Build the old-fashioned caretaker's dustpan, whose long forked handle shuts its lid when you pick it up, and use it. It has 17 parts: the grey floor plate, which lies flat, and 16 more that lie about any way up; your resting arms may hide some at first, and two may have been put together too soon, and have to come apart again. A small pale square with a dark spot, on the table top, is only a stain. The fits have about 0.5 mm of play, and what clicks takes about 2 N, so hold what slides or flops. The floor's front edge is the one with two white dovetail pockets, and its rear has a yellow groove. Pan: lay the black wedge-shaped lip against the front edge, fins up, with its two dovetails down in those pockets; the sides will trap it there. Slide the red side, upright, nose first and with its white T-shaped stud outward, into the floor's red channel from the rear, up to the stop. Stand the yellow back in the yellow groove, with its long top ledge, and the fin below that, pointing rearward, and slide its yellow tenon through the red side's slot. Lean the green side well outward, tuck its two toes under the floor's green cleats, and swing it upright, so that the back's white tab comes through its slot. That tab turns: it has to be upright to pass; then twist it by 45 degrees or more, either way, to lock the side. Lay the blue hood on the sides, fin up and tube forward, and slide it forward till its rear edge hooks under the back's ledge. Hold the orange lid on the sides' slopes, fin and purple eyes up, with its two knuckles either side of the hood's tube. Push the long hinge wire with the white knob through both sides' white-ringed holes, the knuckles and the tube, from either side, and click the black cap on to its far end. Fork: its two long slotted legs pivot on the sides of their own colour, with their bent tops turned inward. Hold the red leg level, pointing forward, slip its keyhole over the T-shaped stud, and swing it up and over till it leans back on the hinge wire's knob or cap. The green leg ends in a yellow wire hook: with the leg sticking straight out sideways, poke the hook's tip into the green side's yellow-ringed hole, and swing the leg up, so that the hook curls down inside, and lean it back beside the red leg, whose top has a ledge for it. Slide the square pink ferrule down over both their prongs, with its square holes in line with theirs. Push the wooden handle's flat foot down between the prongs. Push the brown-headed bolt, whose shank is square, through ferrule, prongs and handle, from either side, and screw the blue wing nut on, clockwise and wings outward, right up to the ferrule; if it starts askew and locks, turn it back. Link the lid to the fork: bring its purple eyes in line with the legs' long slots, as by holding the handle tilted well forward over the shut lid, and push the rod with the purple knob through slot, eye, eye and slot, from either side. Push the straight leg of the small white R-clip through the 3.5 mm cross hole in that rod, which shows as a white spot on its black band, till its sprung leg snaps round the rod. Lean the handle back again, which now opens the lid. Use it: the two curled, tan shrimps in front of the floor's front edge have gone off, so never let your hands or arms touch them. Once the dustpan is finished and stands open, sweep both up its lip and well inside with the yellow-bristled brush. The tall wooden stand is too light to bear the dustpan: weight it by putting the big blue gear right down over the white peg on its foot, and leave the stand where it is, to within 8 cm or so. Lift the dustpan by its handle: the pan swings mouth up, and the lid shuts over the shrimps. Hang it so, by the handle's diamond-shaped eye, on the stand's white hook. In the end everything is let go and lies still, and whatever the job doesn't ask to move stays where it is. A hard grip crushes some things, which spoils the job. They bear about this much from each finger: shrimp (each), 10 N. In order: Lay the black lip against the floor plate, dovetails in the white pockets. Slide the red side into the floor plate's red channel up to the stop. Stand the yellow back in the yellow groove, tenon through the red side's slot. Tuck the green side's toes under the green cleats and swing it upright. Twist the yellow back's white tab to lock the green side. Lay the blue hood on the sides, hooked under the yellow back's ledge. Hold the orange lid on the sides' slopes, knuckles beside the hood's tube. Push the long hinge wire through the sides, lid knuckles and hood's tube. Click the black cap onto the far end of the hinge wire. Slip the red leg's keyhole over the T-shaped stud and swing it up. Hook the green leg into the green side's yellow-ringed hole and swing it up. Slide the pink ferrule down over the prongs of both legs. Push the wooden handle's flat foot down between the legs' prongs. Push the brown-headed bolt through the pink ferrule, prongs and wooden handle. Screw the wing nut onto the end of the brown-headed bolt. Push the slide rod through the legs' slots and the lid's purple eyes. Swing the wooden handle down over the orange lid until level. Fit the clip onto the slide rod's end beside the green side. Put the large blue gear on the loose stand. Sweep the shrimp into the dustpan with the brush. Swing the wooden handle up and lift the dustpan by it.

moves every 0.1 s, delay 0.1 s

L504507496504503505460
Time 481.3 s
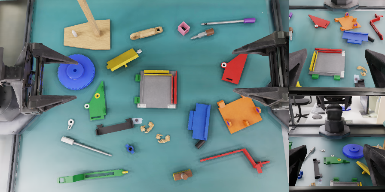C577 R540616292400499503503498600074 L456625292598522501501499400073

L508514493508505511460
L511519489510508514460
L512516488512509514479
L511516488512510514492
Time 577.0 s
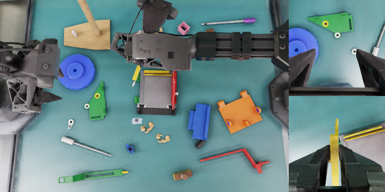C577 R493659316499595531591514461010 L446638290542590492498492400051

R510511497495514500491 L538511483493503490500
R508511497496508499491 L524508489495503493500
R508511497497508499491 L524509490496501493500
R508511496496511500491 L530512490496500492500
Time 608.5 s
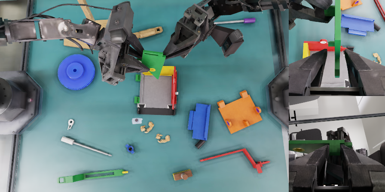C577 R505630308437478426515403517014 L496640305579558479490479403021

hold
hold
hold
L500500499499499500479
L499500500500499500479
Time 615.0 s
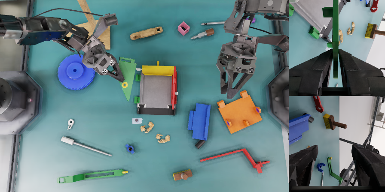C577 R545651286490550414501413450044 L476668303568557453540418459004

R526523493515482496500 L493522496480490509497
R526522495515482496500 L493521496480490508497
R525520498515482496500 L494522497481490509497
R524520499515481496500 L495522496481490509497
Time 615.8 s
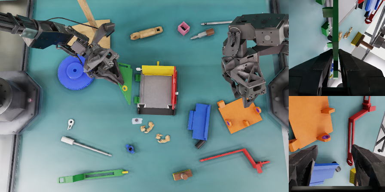C577 R559665284527577441521436426044 L474678303570549449557418499004

R515514511514480499500 L496504496
R513513512515480499500 L496504496
R510512513515480499500 L497503497
R508511514514480500500 L498502498
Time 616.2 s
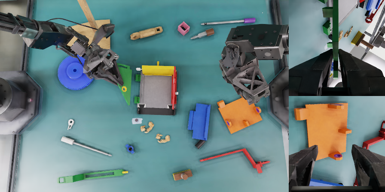C577 R564670287538585463538449423044 L473679303570549448557418500004

R505509515514480500500 L499501499
R503508516514479501500
R500507516514479501500
R497506516514479501500
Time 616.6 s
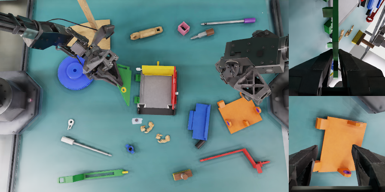C577 R565673292543589486556462426044 L473679302569549447558418500004

R494505516513479501500
R491503516513478501500
R487502516513478502500
R483501515513478502500
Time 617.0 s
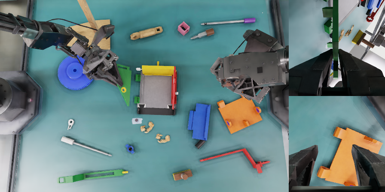C577 R563674297541591510572474436044 L473679302569549447558418500004

R481500513513478502500
R478499511513478503500
R475498509512478503500
R473497508512477503500
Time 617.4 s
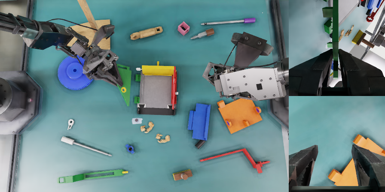C577 R558674301533589532586485452044 L473679302569549447558418500004

R472497506513477503500
R469496504513477503500
R467495501512477503500
R465494499512477504500
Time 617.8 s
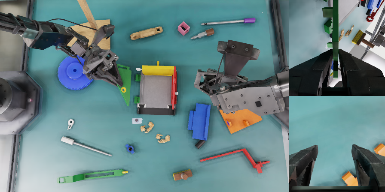C577 R549674303519584551596494473044 L473679302569549447558418500004

R464494496512477504500
R462493494512477504500
R460493490511477503500
R459494488511477503500
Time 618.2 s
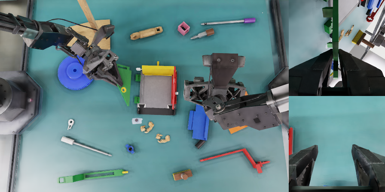C577 R538672302502577564600500497044 L473679302569549447558418500004

R458495484512477503500
R457496482511477503500
R468496486508483502500
R468498486508485502500
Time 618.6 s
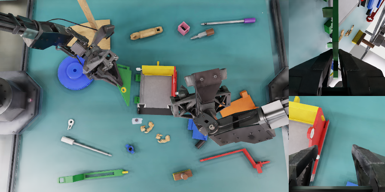C577 R525672297481568570597503523044 L473679302569549447558418500004

R464500485509484502500
R465500483508484502500
R464506485507487502500
R462512489507489501500
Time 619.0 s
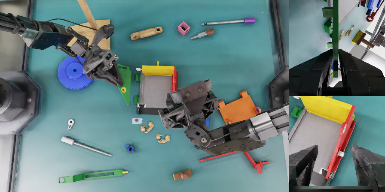C577 R516673293471563572594502535044 L473679302569549447558418500004

R462514491507490500500
R471509493505493501500
R479511498504495501500
R484513500503497500500
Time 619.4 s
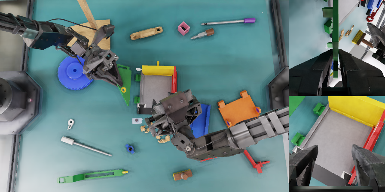C577 R506678291466559573590499543044 L473679302569549447558418500004

R487513502
R489510504
R491505504
R492503504
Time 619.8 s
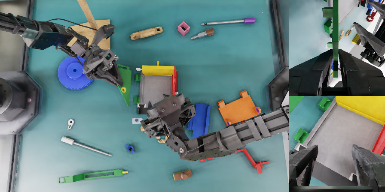C577 R503684291466558574590498544044 L473679302569549447558418500004

R494503504
R494505503
R494504503
R495504504
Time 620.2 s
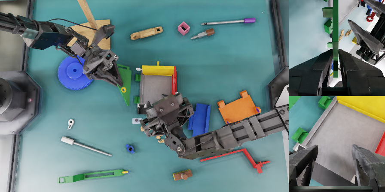C577 R502687292466558574590498544044 L473679302569549447558418500004

R495502503
R495500503
R496498502
R496497501
